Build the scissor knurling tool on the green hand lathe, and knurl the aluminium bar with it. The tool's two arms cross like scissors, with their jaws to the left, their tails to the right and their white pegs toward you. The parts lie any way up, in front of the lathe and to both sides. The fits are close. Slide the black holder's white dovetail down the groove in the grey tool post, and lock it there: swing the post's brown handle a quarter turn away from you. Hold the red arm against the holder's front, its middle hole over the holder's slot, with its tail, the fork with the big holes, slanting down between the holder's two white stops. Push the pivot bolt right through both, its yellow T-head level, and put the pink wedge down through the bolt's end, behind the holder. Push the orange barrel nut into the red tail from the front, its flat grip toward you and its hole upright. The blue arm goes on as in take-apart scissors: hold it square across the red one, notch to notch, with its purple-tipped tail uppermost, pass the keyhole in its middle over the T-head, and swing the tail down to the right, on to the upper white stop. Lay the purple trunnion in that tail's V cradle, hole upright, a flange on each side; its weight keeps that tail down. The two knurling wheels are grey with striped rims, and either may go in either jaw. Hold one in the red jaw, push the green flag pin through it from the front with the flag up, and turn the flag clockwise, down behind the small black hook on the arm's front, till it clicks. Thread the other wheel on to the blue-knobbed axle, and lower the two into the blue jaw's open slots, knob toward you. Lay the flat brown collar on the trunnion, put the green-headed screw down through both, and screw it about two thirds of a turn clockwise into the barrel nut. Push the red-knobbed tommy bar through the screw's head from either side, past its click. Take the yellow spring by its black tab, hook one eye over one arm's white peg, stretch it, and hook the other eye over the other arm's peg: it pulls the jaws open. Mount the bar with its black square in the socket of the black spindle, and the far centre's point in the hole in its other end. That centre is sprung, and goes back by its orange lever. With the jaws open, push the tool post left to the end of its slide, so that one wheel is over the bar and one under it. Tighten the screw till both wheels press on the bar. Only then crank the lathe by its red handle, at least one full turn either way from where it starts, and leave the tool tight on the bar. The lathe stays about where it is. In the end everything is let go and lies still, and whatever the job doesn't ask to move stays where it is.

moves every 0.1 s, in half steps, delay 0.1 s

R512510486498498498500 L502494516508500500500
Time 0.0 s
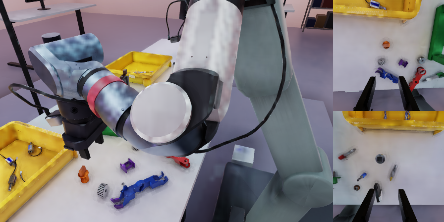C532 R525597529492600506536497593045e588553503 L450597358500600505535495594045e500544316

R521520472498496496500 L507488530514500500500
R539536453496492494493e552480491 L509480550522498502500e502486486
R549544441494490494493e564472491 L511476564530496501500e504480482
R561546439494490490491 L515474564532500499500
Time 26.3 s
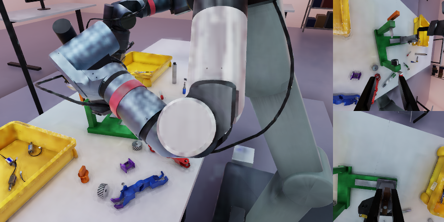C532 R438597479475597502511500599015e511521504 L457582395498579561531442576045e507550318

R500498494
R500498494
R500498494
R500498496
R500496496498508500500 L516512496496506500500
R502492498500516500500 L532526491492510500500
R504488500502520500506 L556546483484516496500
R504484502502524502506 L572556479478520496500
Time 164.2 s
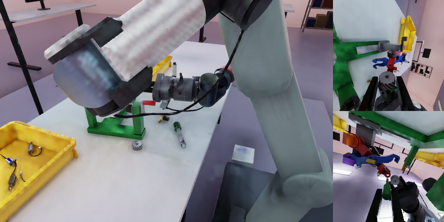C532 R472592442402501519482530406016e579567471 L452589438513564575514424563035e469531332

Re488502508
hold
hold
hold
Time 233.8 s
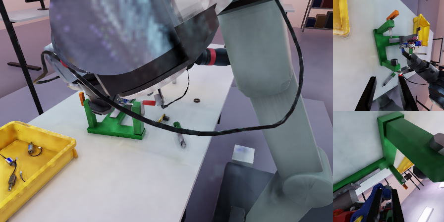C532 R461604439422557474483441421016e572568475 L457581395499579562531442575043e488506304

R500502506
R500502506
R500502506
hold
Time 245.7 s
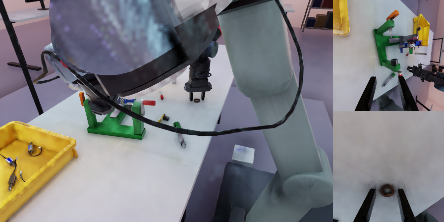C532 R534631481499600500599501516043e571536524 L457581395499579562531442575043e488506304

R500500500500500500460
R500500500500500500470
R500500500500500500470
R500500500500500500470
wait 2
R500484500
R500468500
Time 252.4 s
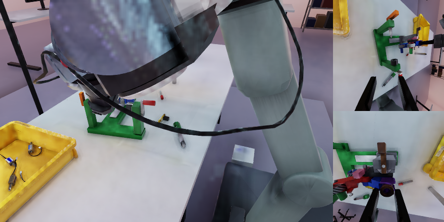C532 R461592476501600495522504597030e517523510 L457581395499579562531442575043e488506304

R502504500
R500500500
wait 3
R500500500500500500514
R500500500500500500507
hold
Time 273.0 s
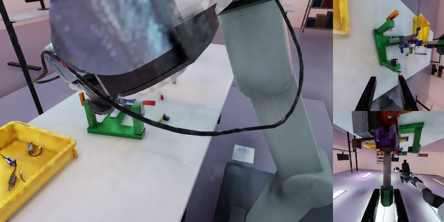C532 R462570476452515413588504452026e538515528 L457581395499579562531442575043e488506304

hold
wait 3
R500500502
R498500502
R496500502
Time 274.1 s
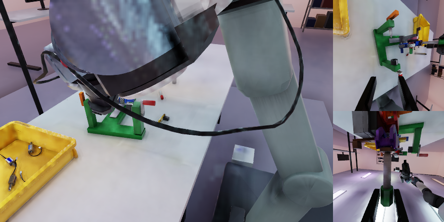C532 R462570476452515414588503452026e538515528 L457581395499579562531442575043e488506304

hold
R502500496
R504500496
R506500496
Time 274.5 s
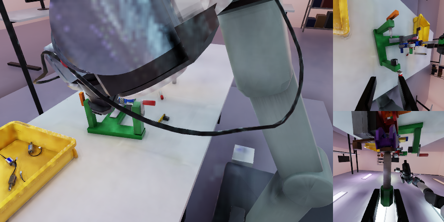C532 R462570476452517414588501452026e538515528 L457581395499579562531442575043e488506304

R506500498
R506502498
R506504500
R504504500
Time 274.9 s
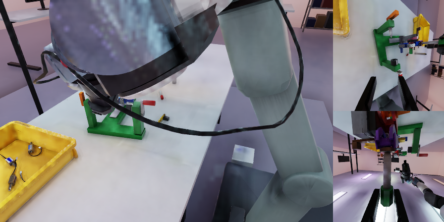C532 R462570476452517414588502452026e538514528 L457581395499579562531442575043e488506304

R504504500
R502504502
R502504500
R500504500
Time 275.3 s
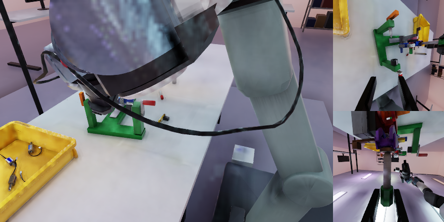C532 R462570476452516414588502452026e538515528 L457581395499579562531442575043e488506304

R500504498
R500504498
R500504498
R500504498
R500504498
R500504498
R500500500
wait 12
R500502500
R500504500
R500506500
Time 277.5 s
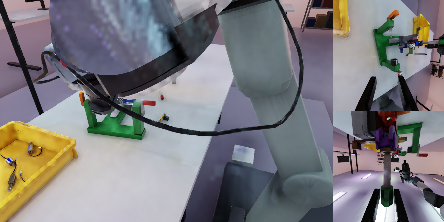C532 R462570477453516413588501452026e538515528 L457581395499579562531442575043e488506304

R500508500
R500510500502500496490
R500500500500500500490
R500500500500500500490
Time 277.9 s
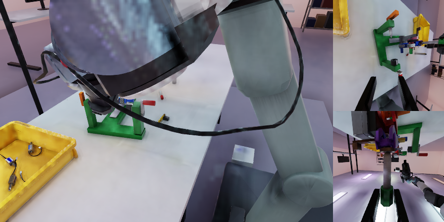C532 R462570477453516413588501452026e538515528 L457581395499579562531442575043e488506304

hold
hold
R500498500
hold
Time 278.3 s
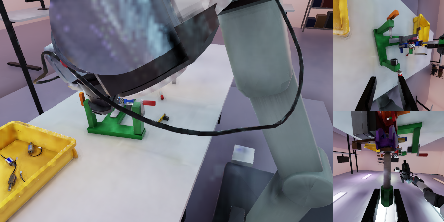C532 R462570477453516413588501452026e538515528 L457581395499579562531442575043e488506304

R500496500
R502496498502500502490
R502496498504500504490
R502496498
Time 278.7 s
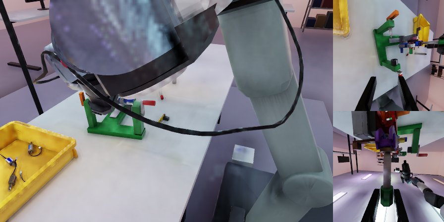C532 R462570476453517414588502452026e538514528 L457581395499579562531442575043e488506304

R502496496504500504490
R502496496504500504490
R500498498
R500500500
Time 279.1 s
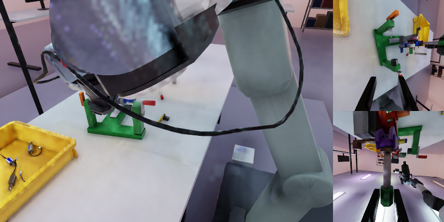C532 R463570476452519414588504452026e539513529 L457581395499579562531442575043e488506304

R498502500
R498504500
R500506500500500496490
R500500500500500500490
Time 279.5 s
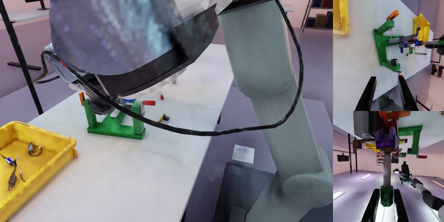C532 R463570476452518414588504452026e539513529 L457581395499579562531442575043e488506304

R500500500500500500490
hold
hold
hold
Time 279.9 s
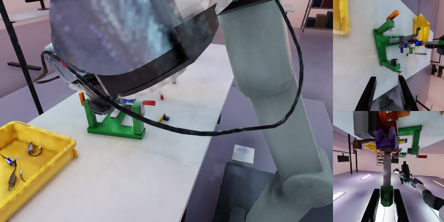C532 R463570476452518414588504452026e539513529 L457581395499579562531442575043e488506304

R500500502
R498500502
R496500502
hold
R496500498500500498490
R498500498500500496490
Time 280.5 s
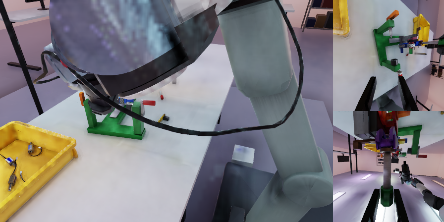C532 R462570476452518414588503452026e539514529 L457581395499579562531442575043e488506304

R500500496
R502500496502500498490
R502500496
R504500496
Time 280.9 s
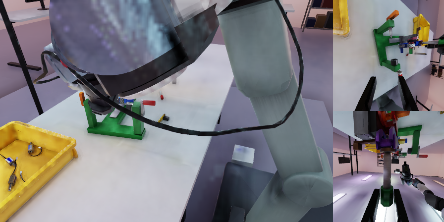C532 R462570476452520414587502452026e539513529 L457581395499579562531442575043e488506304

R506500498
R506500498
R506500498
R506500500
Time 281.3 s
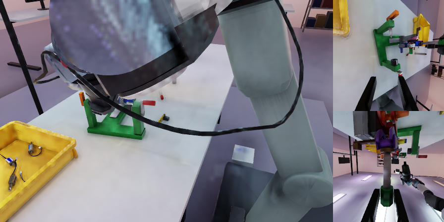C532 R462570476452520414587502452026e539512529 L457581395499579562531442575043e488506304

R506500500
R504500502
hold
R502502500
R500502500
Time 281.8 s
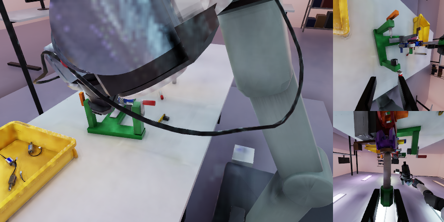C532 R463570476452520414588502452026e539512529 L457581395499579562531442575043e488506304

R500502498
R500502496
R500502496
hold
hold
hold
R500500500
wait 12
R500502500
R500504500
R500506500
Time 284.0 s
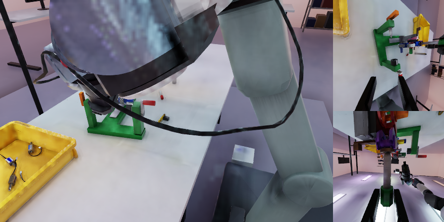C532 R463570477453520414588502452026e539513529 L457581395499579562531442575043e488506304

R500508498502500498490
R500510498502500496490
R500500500500500500490
hold
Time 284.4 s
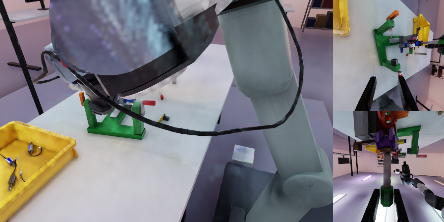C532 R462571477453520414588501452026e538513529 L457581395499579562531442575043e488506304

hold
hold
R498498498502500498490
R498496496504500498490
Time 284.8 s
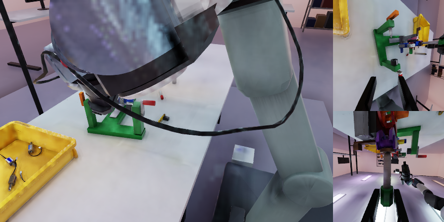C532 R462570476453520414588501452026e539512529 L457581395499579562531442575043e488506304

R498496494510500498490
R498498492512500496490
R498496492510500496490
R498496492508500498490
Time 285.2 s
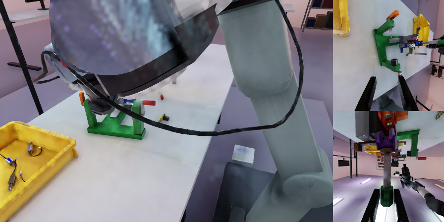C532 R462571475453527416588502452026e539509529 L457581395499579562531442575043e488506304

R498498492508500500490
R498498492508500500490
R498498494506500498490
R498498494506500498490
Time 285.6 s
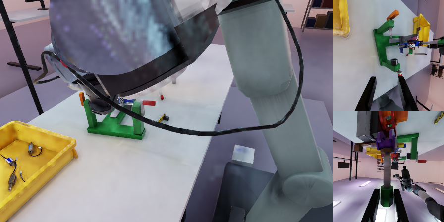C532 R461571474454533418588504452026e539506530 L457581395499579562531442575043e488506304

R500498494506500500490
R500498494506500500490
R498498494
R498498496504500500490
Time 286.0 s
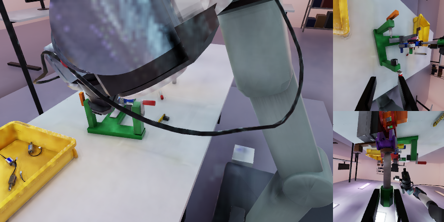C532 R461571473454536419588505452026e539504530 L457581395499579562531442575043e488506304

R498498494506500498490
R498498494
R500498496504500500490
R500498494506500500490
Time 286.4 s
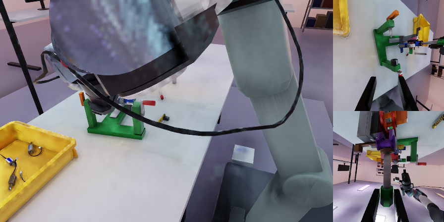C532 R461571472454540421588506452026e538503530 L457581395499579562531442575043e488506304

R498498494
R498498496504500500490
R500498496
hold
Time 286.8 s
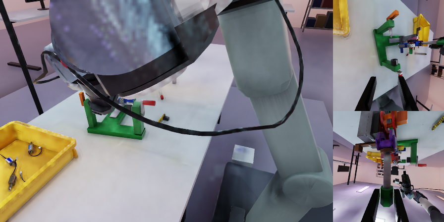C532 R461571471454542422588507452026e538502530 L457581395499579562531442575043e488506304

hold
hold
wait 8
R500498504494500500490
R500496510488500502490
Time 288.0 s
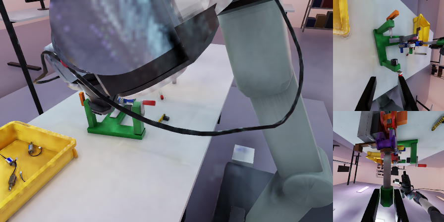C532 R461571471454542422588507452026e538502530 L457581395499579562531442575043e488506304

R502502514488500502490
R502504512486500502490
R502502512486502502490
R504504512486502502490
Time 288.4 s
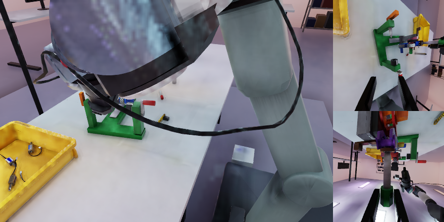C532 R461570473454533418588504452026e539506530 L457581395499579562531442575043e488506304

R502502514486500502490
R502504514486500502490
R500504508492500500490
R502504506494500500490
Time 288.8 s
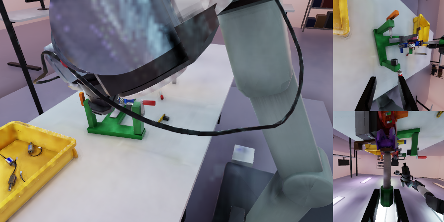C532 R462570476453524415588501452026e539510529 L457581395499579562531442575043e488506304

R502502508490500502490
R502504508492500500490
R502504508492500500490
R500502508492500502490
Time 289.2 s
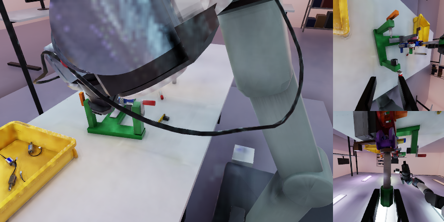C532 R462570477453519414588500453026e538513528 L457581395499579562531442575043e488506304

R502504508492502502490
R500502504494502500490
R500504504494500500490
R500502504494500500490
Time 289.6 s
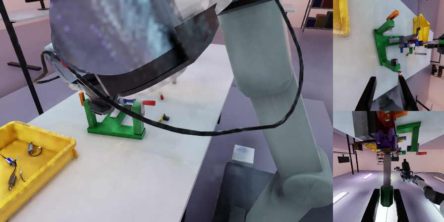C532 R463570479453514413588498452026e538516528 L457581395499579562531442575043e488506304

R502504506494500500490
R502502506
R500504504494500500490
R500504504494500500490
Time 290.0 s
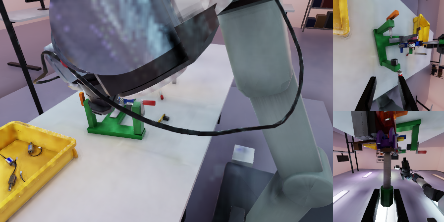C532 R463570480453511412588497453026e537518527 L457581395499579562531442575043e488506304

R500504504494502500490
R500502504494502500490
R502504504494500502490
R502502504
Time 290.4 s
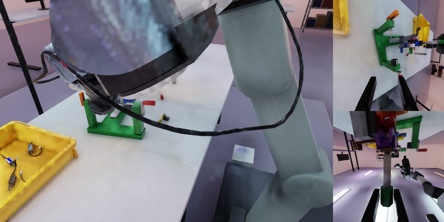C532 R463571480453507412588496453026e537520526 L457581395499579562531442575043e488506304

R500504504494500500490
R500502506494500500490
R502504504
hold
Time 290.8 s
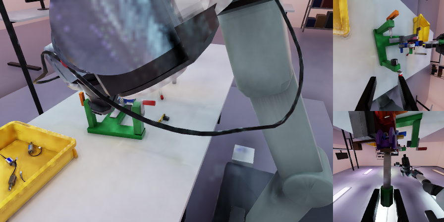C532 R463571481454504411588495454026e536523524 L457581395499579562531442575043e488506304

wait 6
R500502500
R498504496504500498490
R498502494506500498490
R498502492510500498490
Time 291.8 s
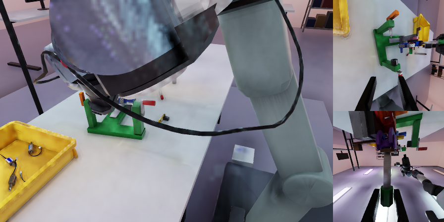C532 R463571481453504412588495453026e536522525 L457581395499579562531442575043e488506304

R500502492510500498490
R500502492510500498490
R500502492510500498490
R500502494506500500490
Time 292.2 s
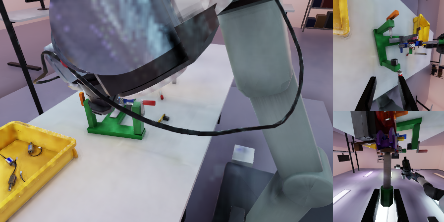C532 R462571480453510413588496452026e537519526 L457581395499579562531442575043e488506304

R502502496506498500490
R500502494508500498490
R500502494508500498490
R502502496506498500490
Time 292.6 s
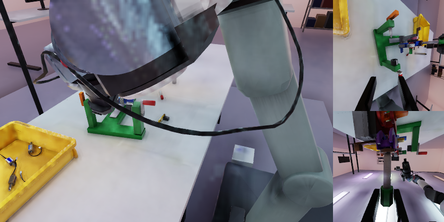C532 R462571479453514413588498452026e538516527 L457581395499579562531442575043e488506304

R502502496506498498490
R500502494506500498490
R500502496
R502502496504500500490
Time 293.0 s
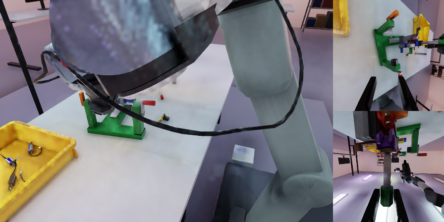C532 R462571478453518414588499452026e538514528 L457581395499579562531442575043e488506304

R500502494506500500490
R500502494508498498490
R500502496
R502500496504500500490
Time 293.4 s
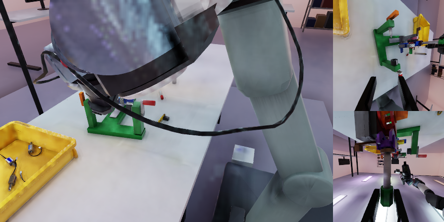C532 R462571477453521414588500452026e538512529 L457581395499579562531442575043e488506304

R502502496506500500490
R500500494506500498490
hold
R500500498
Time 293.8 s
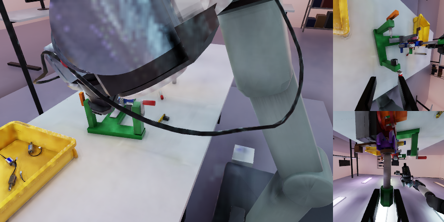C532 R462571476453524415587500451026e539511529 L457581395499579562531442575043e488506304

R500502498
hold
R500502498
R502504498
R502504498
R500500500
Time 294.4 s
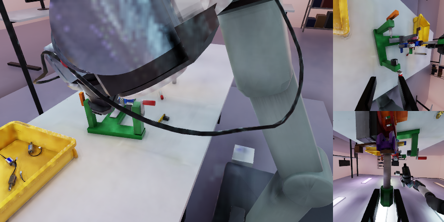C532 R462571476453524415587501452026e538511529 L457581395499579562531442575043e488506304

R500500500
hold
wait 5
R500502500
hold
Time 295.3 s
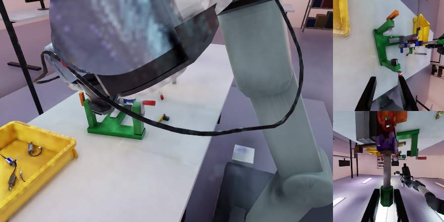C532 R462572476453525415588501452026e538511529 L457581395499579562531442575043e488506304

R500504500
R500504500
R500506500
R502508500
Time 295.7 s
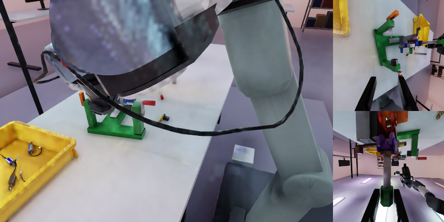C532 R462572476453524415588501452026e538511529 L457581395499579562531442575043e488506304

R502508500
R502506500498500502490
R502506500
R502506500
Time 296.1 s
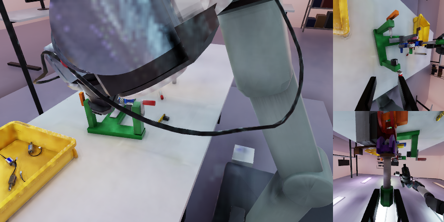C532 R462573476453524415588501452026e538513528 L457581395499579562531442575043e488506304

R500504500
R500504500498502502490
R500504500
R500506500
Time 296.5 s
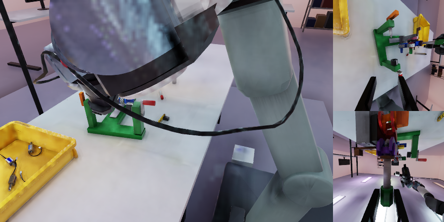C532 R462574476452523415587502452026e538514528 L457581395499579562531442575043e488506304

R500504500
R500504500
R500504500
hold
